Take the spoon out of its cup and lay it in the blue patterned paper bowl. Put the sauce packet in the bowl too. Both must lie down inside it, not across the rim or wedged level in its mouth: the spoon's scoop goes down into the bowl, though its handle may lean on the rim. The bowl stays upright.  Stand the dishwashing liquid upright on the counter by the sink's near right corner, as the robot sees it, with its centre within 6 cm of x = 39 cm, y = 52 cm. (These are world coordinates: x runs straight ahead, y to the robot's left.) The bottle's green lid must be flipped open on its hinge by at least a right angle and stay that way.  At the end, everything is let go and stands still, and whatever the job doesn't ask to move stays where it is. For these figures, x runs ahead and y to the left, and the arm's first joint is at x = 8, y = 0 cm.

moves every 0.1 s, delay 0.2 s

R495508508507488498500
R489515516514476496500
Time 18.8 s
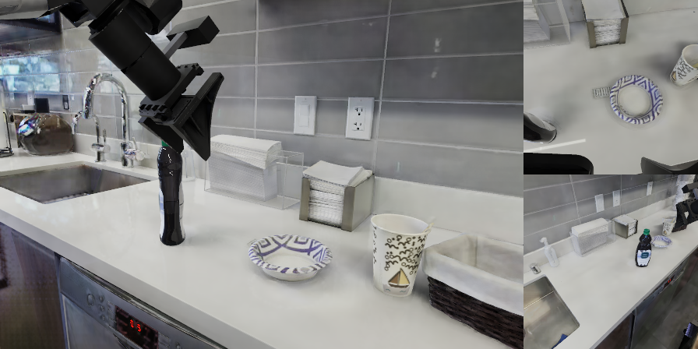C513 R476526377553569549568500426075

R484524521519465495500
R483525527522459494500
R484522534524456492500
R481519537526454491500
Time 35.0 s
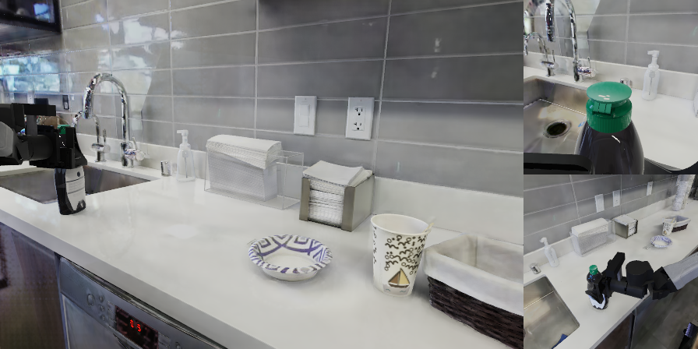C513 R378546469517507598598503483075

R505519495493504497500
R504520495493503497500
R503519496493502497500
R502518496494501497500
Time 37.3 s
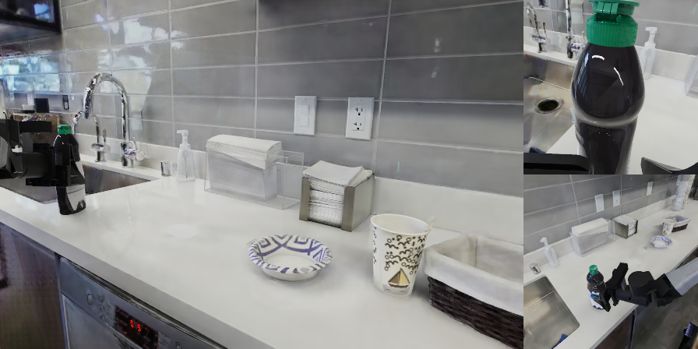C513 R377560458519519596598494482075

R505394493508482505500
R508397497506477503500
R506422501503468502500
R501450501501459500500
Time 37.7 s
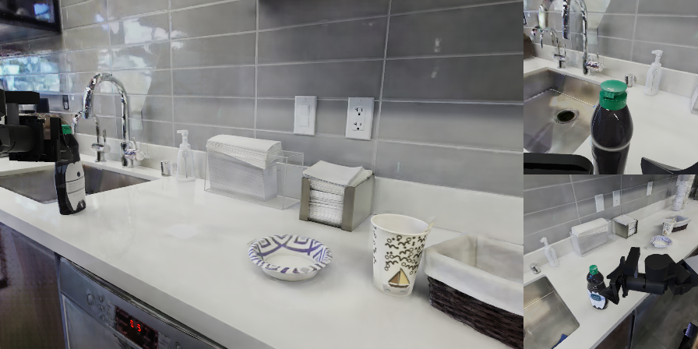C513 R377535456506512599600500493075

R496477502499451499500
R491490502498445498500
R481492504499441499488
R473497503500439499488
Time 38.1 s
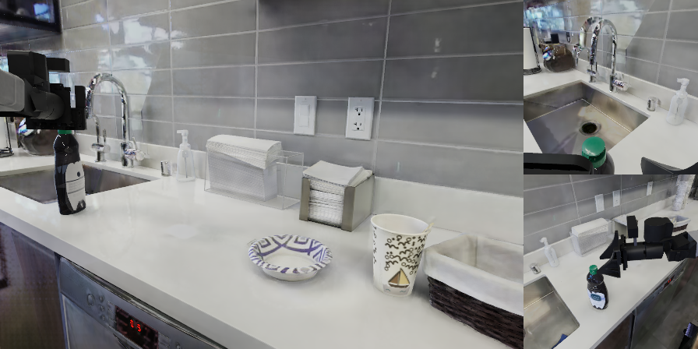C513 R383524460471510595596502529075

R467501498500440499484
R466503493499441500487
R474500487499458500494
R485498482499474500507
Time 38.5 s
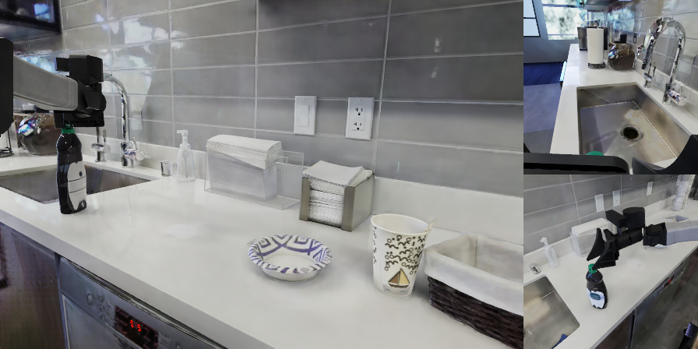C513 R378524466426510566567501575041

R493497479498486500500
R498494487500492500500
R500491492501496500500
R502490495502497500500
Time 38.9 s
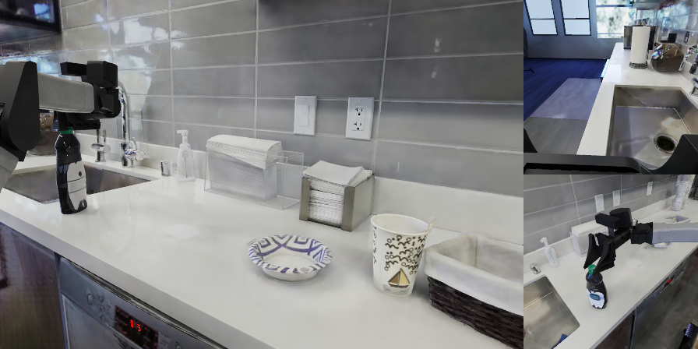C513 R374526463414511549550504587048

R503490497
R503491499
R502495500
R500497500
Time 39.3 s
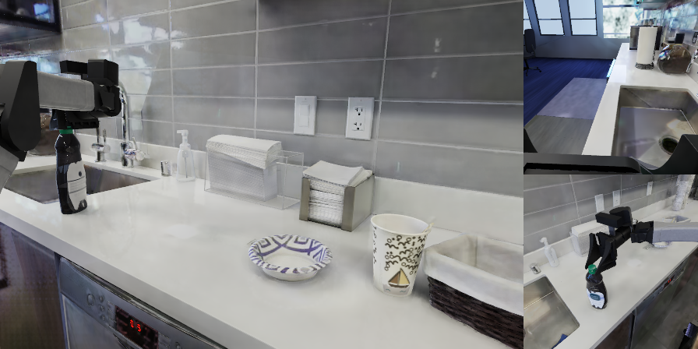C513 R374524462412510547547502588048

hold
R499498500
hold
hold
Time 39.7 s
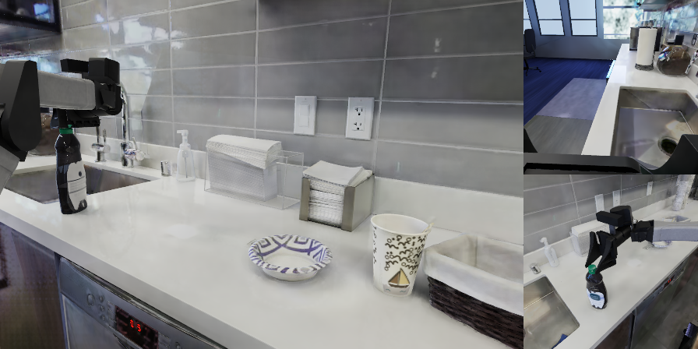C513 R374524462412510547547502588048

hold
R500499500500501500462
R500499500500501500462
R500499500500501500476
R500499500500501500487
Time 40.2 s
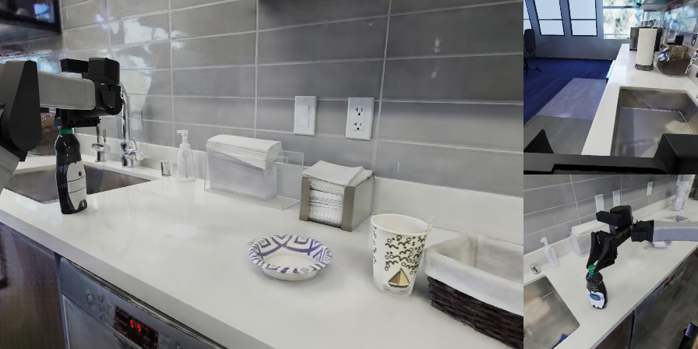C513 R374524462412510547547502588024

R500499500500501500487
R500499500500501500487
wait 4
R499498499514500495490
R499498498527500490490
R499497497537500485490
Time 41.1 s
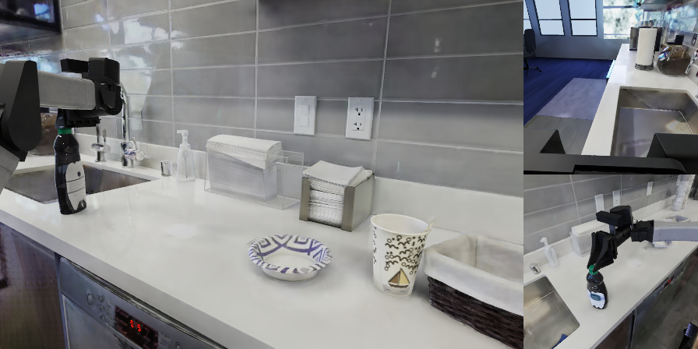C513 R374524462412510547548500588024

R499498499542500483490
R497499500545500482490
R496500499546500481490
R495501499546500481490
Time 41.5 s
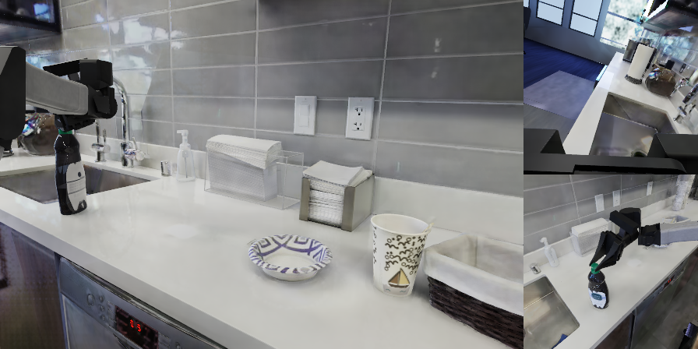C513 R376523461414504550545462580024

R494502498546500481490
R493503497545500481490
R492504496545500481490
R492506496544499481490
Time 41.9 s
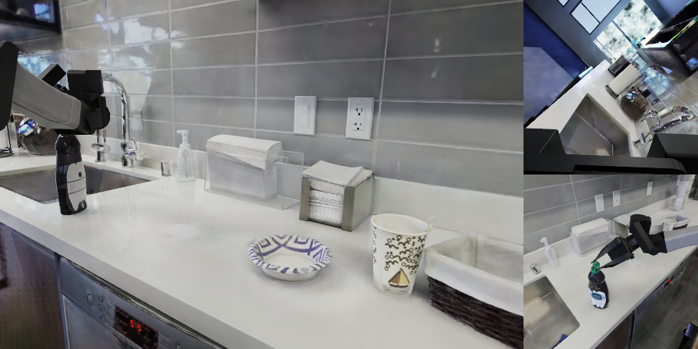C513 R376521461414495551535422552024

R492507495544499481490
R492508494544499481490
R492509494546498481490
R492510495548498480490
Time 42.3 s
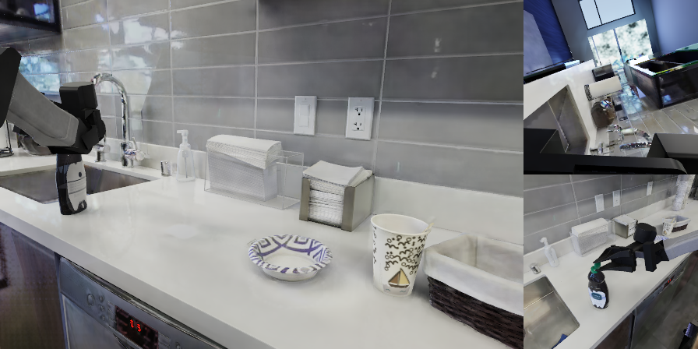C513 R376520460414489549520403514024

R491511494548498480490
R492511494535497485490
R493510495522497490490
R494510496512497494490
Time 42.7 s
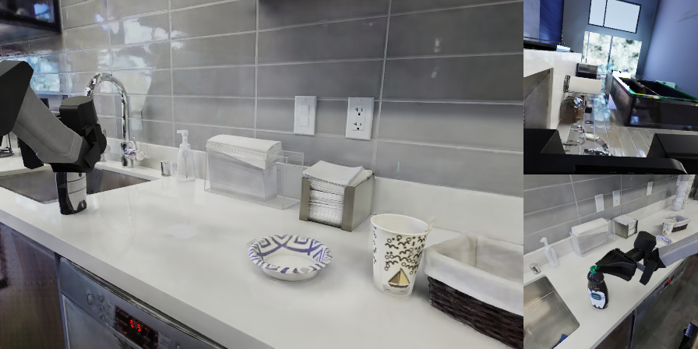C513 R375519460412485544503404472024

R495510497507497496490
R496509497505497497490
R496509498505497497490
R497509499503498498490
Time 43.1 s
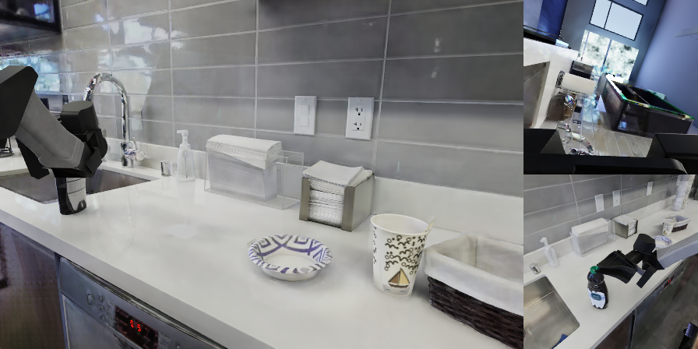C513 R375519459411485542500406465024

R497509500
R498508501
R499508501496499500490
R499508502496499500490
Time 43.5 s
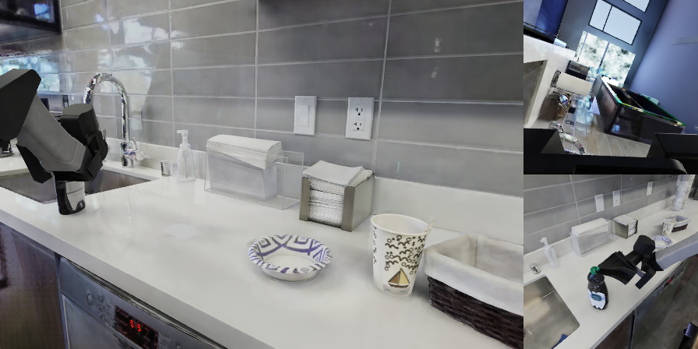C513 R374519458410484541498409459024

R499508502496499500490
R499507502496499501490
R499507502496499501490
R499507502496500500490
R500507502496500500490
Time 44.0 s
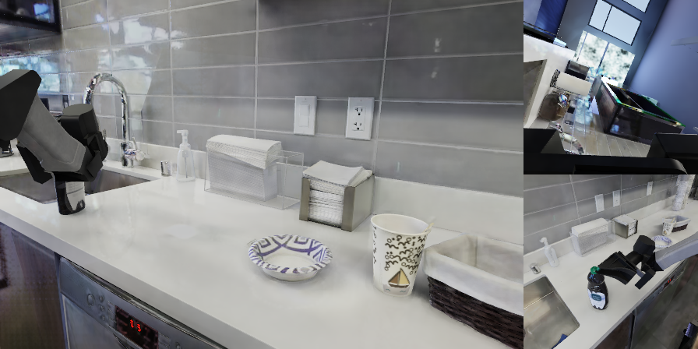C513 R374519458410483540498409459024

R500507502495500500490
R500507502496500500490
R500507502496500500490
R500507502496500500490
R500507502496500500490
R500506502496500500490
R500506502496500500490
R500506502496500500490
R500506502496500500490
R500505502497500500490
R500505501497500500490
R500505501497500500490
R500505502497500500490
R500505501497500500490
R500505501497500500490
R500505502497500500490
R500505502497500500490
R500505501497500500490
R500505501497500500514
R500505502497500500510
R500505501497500500508
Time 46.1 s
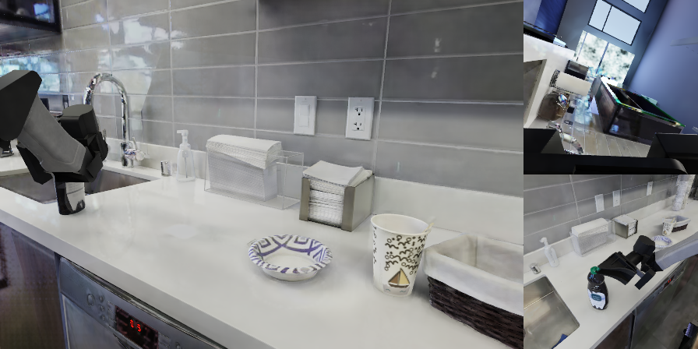C513 R374519458410484540498409459025

R500497500
R501492499504501501500
R501491499505501501500
R501491499505501501500
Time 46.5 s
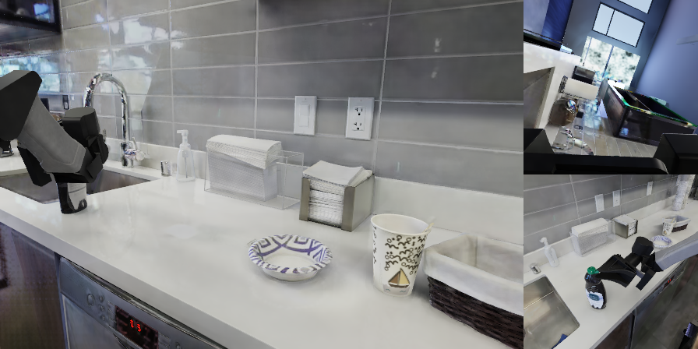C513 R373523459409487540498406466034

R501491499505501501500
R500486495505501500512
R498480490504501500512
R492479475504501500511
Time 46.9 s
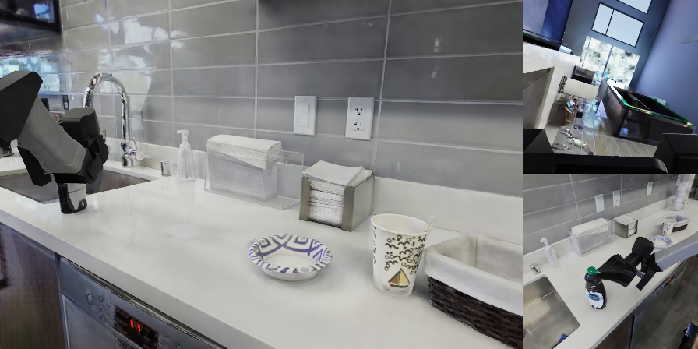C513 R373523459409487540499406466039

R487479462503501500505
R508472454500501502500
R532457452500502505500
R555454464494507511500
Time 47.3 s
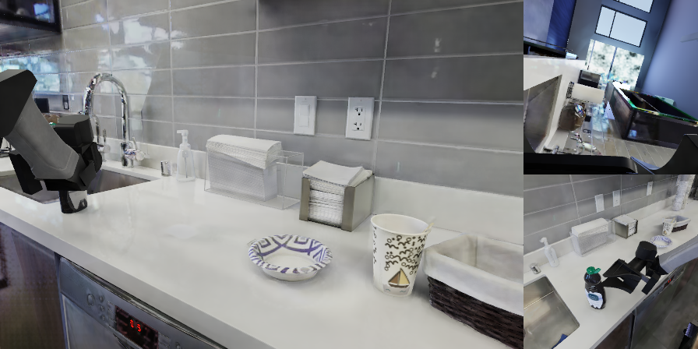C513 R370530451409491539499403476050

R570460476487511516500
R568472499477518524500
R561482516468522530500
R559486530462528534500
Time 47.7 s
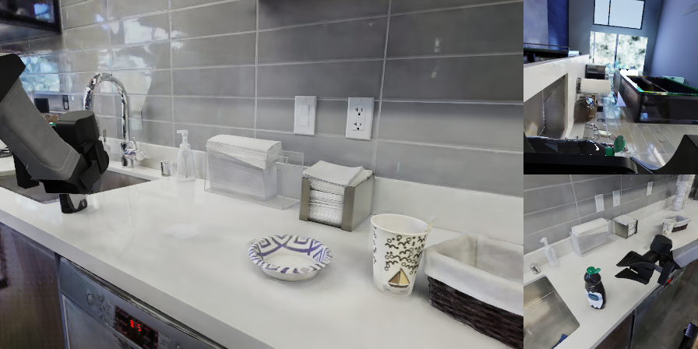C513 R390529445416489553512401497050

R563490537458532536500
R569487537458536538500
R576487533459541538500
R576495520461545540500
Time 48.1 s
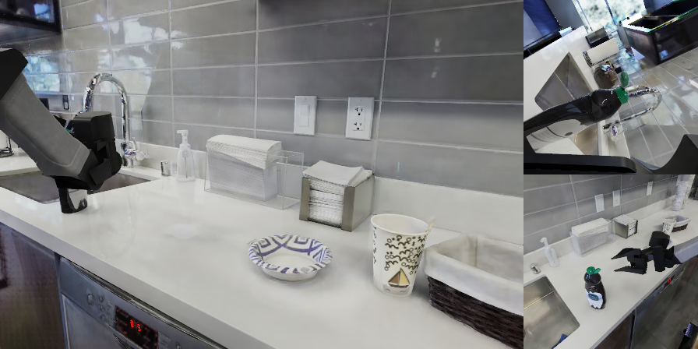C513 R405537455436496577547418534050

R575503508462548541500
R574510498464551541500
R575510492465553541500
R577510486469557539500
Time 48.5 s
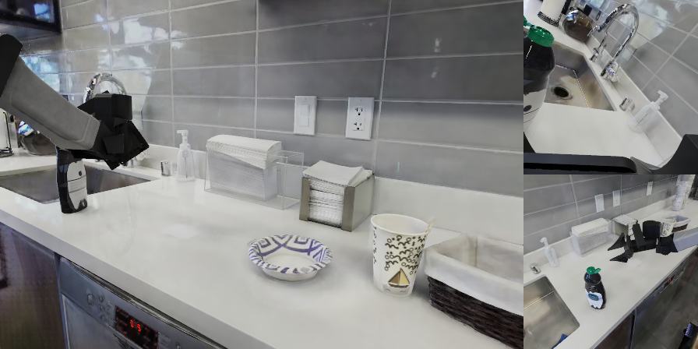C513 R423543460472516595586461533050

R578516481471560537500
R576525469473564533500
R574529460475567529500
R573527451479570524500
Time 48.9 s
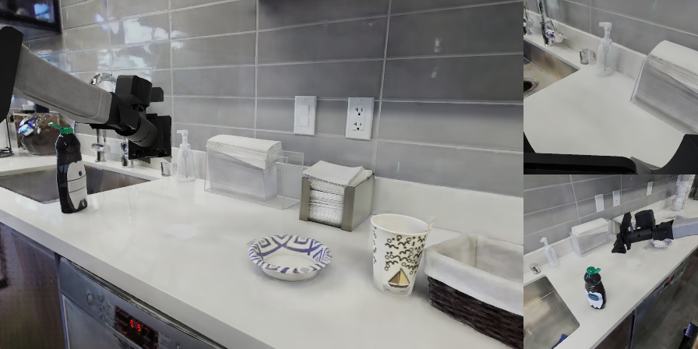C513 R443548457512542590599501486050

R573521447482573519500
R574515440487574511505
R573512435490573503505
R569509429493569493500
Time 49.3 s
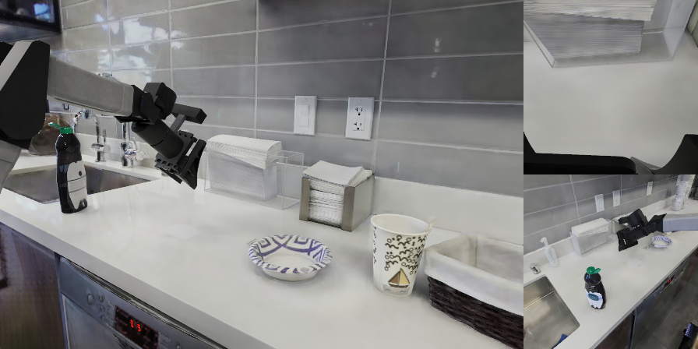C513 R462560447549568555567511426052

R565505429494565485500
R563501430495561480500
R563496434497559476500
R547488453499542480500
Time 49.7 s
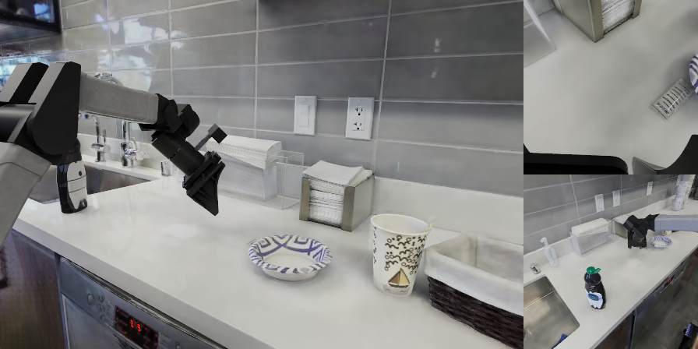C513 R481570428573568504508497400055

R529481469501525485500
R513475483502512490500
R508473493504506492500
R508474500505503493500
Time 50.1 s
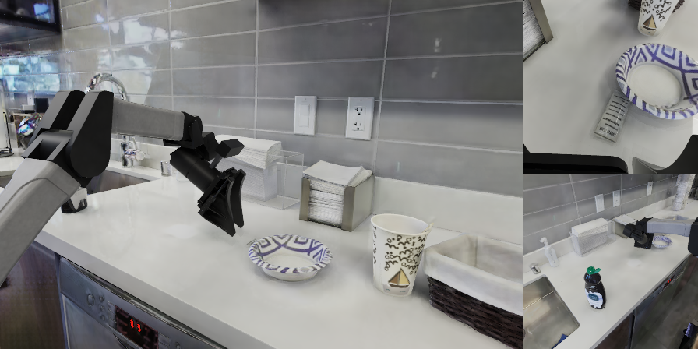C513 R492573416577558474473493404055

R508477502505502494500
R507479503505501495500
R504484503504500497500
R501489501
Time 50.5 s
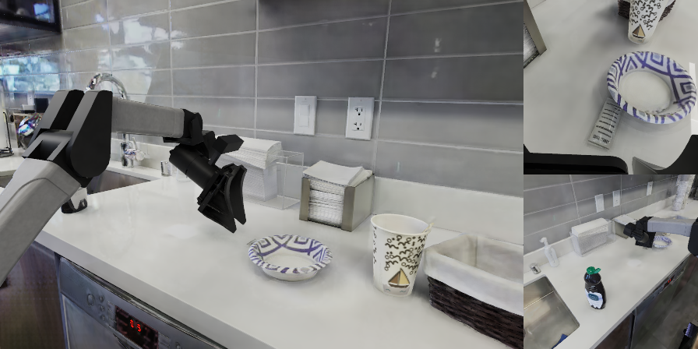C513 R494570416579555473471496404055

R500491501
R501491501
R500491501
R500492502
R500494502
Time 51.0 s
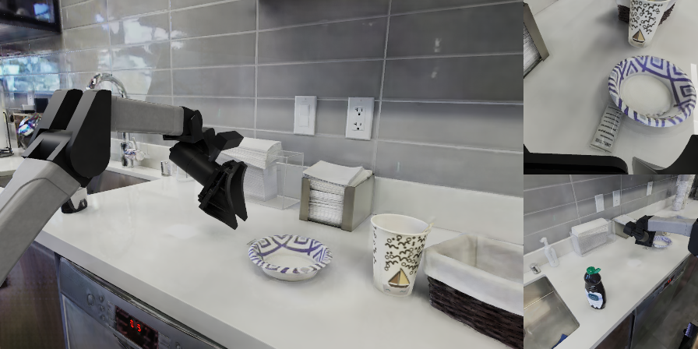C513 R494569416580555474470497405055

R500498502
R500502501
R500503501
R500503501
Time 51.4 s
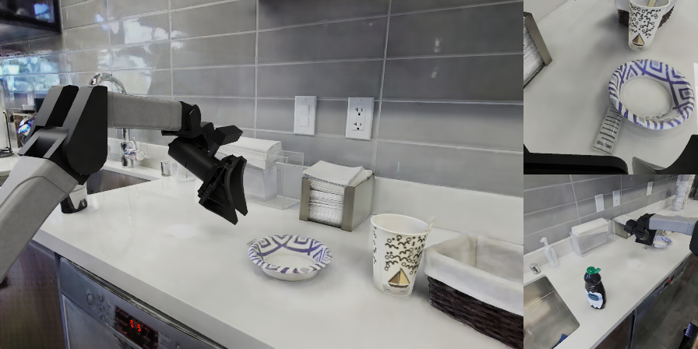C513 R494566416580554475471499404055

R499503500
R499503500
R499503500
R500503500
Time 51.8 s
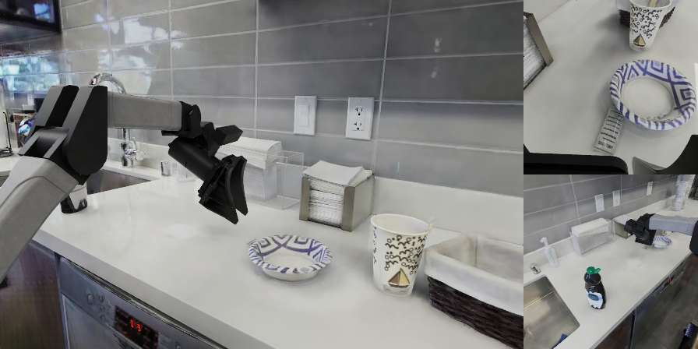C513 R494566416580554475471499404055

R499503500
R499503500
R518514496500502503500
R537524491501504505500
R536533491501504504500
R530540493500503503500
R513544500498500503500
R500544505497498504500
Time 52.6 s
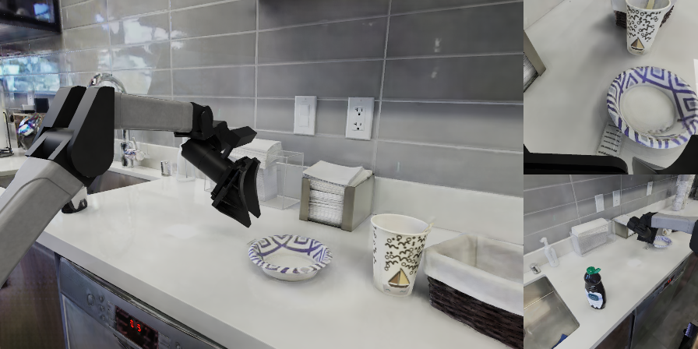C513 R505568412579555472466502406055

R497539509498498504500
R497537508499498503500
R496533506498498503500
R495531504497498504500
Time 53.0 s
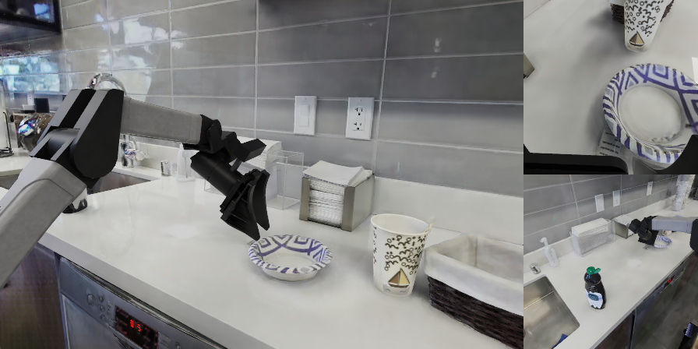C513 R506574412579555473466503406055

R496523505498499503500
R496521505498499503500
R496521504497499503500
R496521504497499503500
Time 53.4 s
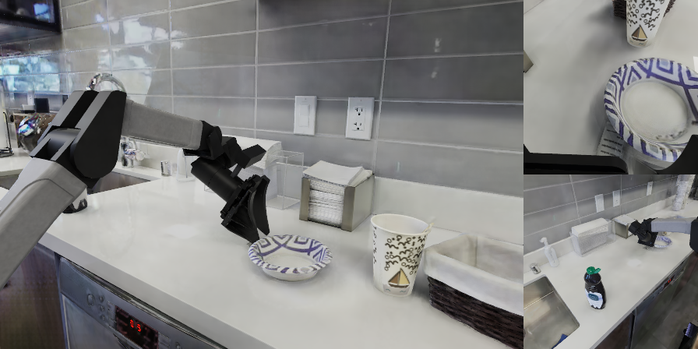C513 R506576412578556473466502406055

R496519504498499503500
R497513503
R498508502
R498508503
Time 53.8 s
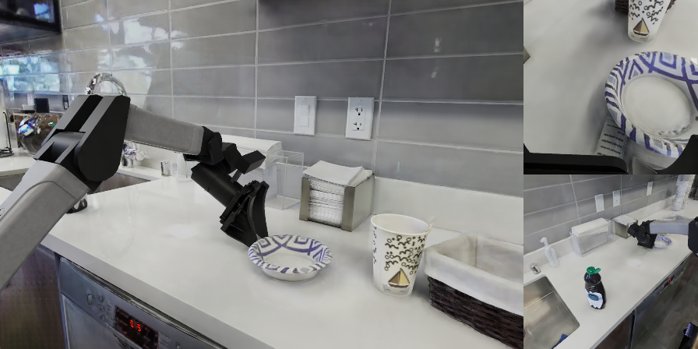C513 R505579413578556472467499406055

R498508502
R498508503
R498507502
R499507502
R498507501
R498506501
R498506501
R499506501
R499506501
R498506501
R498506500
R498506500
R498506500
R498508500500500502496
R498509500
R498509500499500502467
R498509500499500502469
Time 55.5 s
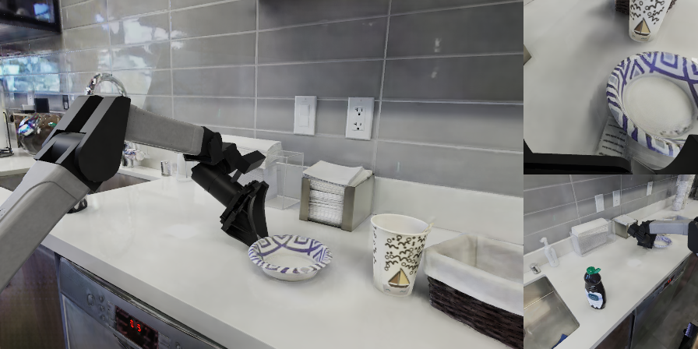C513 R505579413578556472467500406051

R498509499500500502482
R497507497500500503490
R498507496500500503491
R497507496500500503492
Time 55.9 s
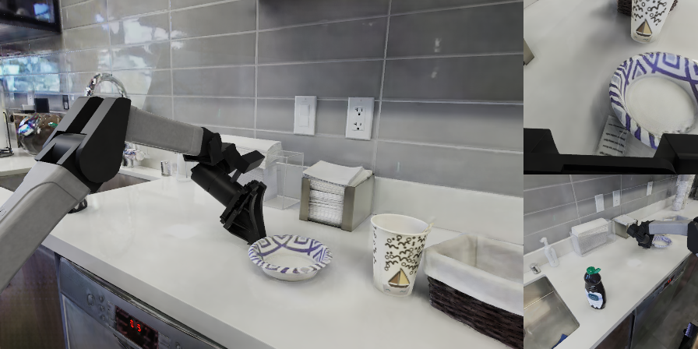C513 R505579414579555472467500405029

R497507497500500503492
R492500502
R487492507
R482483508
R477475507
R475464493
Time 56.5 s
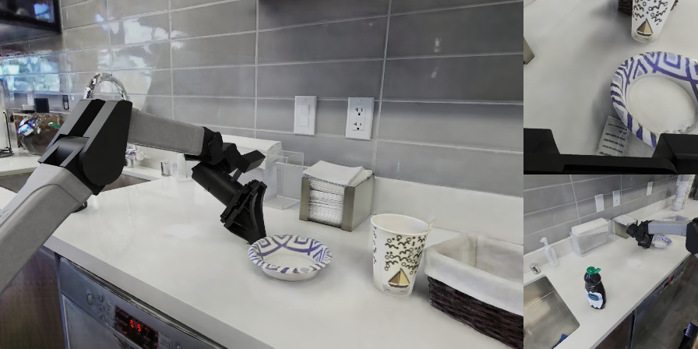C513 R504579416578556473467500405029

R478454478498502500490
R484444468498504498490
R485432463499504496490
R490433468501503495490
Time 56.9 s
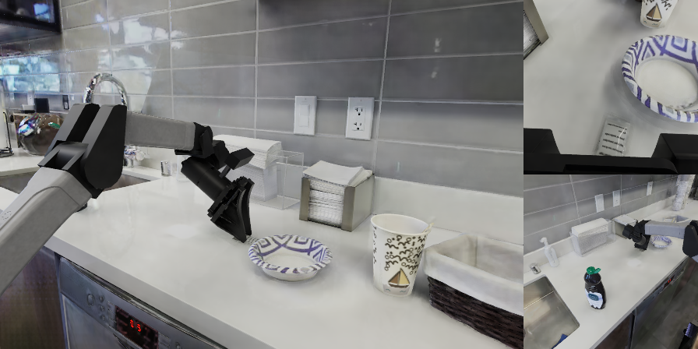C513 R496579418575561474470496405028

R494440475502503494490
R498452481502502494490
R500462483501502494490
R500463484501502494490
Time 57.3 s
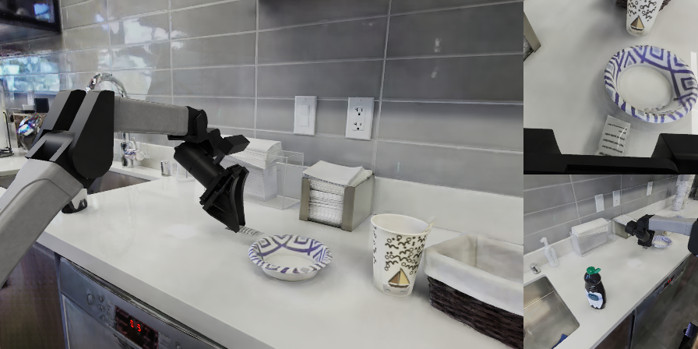C513 R493571414574561473469496405028

R501463485501502494490
R502462487502502493490
R503465490502502493490
R503473493502501494490
